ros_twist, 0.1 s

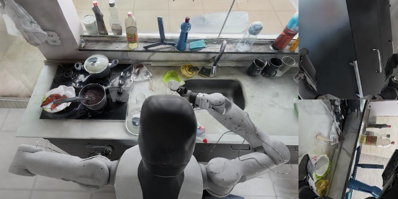R 440 -79 247, 43 85 -31, 22 24 95, 119. L 170 294 -113, 51 -52 -69, -72 17 -67, 119. Camera -100 27 1103, 50 2 -87, 3 -100 -1

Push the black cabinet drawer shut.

finished: true
